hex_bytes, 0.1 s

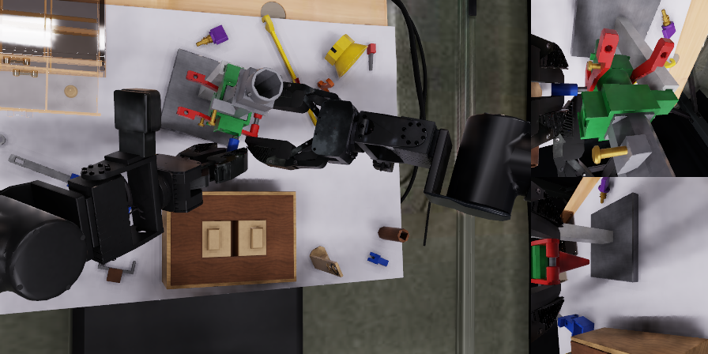R 215 726 115, -69 70 19, -25 1 -97, 50. L 169 713 63, 71 62 34, 70 -69 -18, 15. Camera 876, 30 95 4, 95 -30 0

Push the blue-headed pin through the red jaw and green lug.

800800800800800800E7C8057FF7FF800800800FFF
